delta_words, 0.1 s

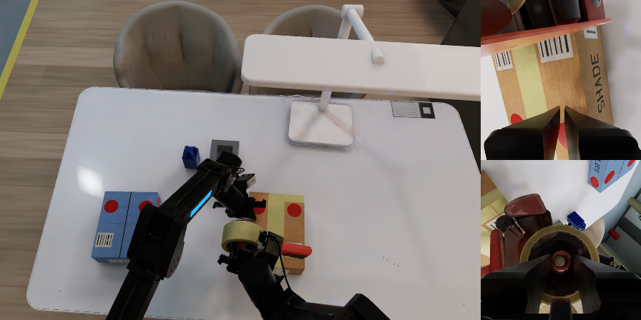R -5 889 250, -32 59 74, -78 -61 14, 23. L 29 1000 371, 54 82 -20, -78 58 24, 0. Camera 1104, -1 87 49, 100 1 0

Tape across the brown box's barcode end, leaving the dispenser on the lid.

R left 1 up 2 away 1 tipaway 0 close 23 L left 1 down 1 away 1 tipaway 0
